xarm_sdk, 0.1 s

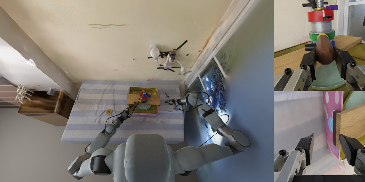R 472 -243 121, 25 51 -82, 14 82 56, 43. L 437 63 125, 71 -70 0, -70 -71 -1, 26. Camera 36 25 1293, 43 1 -90, 0 -100 -1
right.set_servo_cartesian([471.7, -242.9, 120.5, 145.9, 7.7, 165.5])
right.set_gripper_position(364)
left.set_servo_cartesian([437.0, 63.0, 124.6, -71.9, -89.2, -152.8])
left.set_gripper_position(218)

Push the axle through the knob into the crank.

right.set_servo_cartesian([489.8, -260.3, 102.9, 154.7, 18.1, 177.0])
right.set_gripper_position(373)
left.set_servo_cartesian([437.1, 63.2, 124.6, -73.0, -89.2, -151.8])
left.set_gripper_position(106)
